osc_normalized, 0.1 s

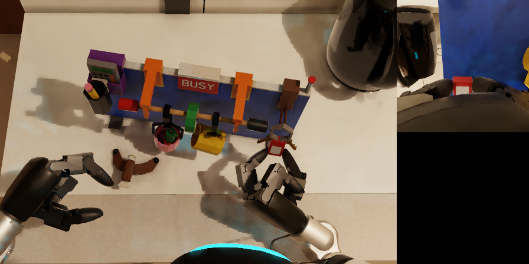R 325 -83 113, 100 -6 0, 6 100 1, 22, tips -30 69 126, -26 99 122, -56 44 54. L 201 169 184, 0 -89 -46, 90 -20 39, 33, tips 7 66 131, 5 107 135, 43 41 59. Camera 16 30 871, 40 2 -92, 10 -100 2

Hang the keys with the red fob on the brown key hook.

[0.003, -0.003, 0.000, 0.000, 0.000, 0.000, 0.84, 0.000, 0.000, 0.000, 0.000, 0.000, 0.000, 0.000, 0.000, 0.000, 0.000, 0.000, 0.000, 0.000, 0.000, 0.000, 0.41, 0.000, 0.000, 0.000, 0.000, 0.000, 0.000, 0.000, 0.000, 0.000]
